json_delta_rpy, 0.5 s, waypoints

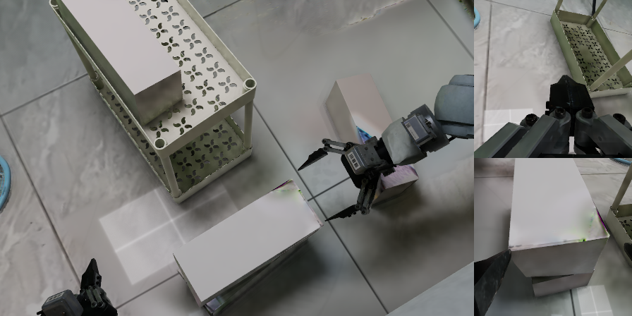R 304 -202 185, 10 84 -53, 99 -7 8, 100. L 378 179 218, 81 -36 -47, -19 -91 38, 0. Camera 118 57 1185, 29 -17 -94, -50 -87 0

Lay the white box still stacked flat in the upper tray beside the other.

{"right": {"position": {"x": 2.8, "y": 17.2, "z": -9.8}, "rotation": {"roll": 0.1, "pitch": 0.4, "yaw": 0.3}, "grip": 1.00}, "left": {"position": {"x": -0.1, "y": -0.1, "z": 0.0}}}
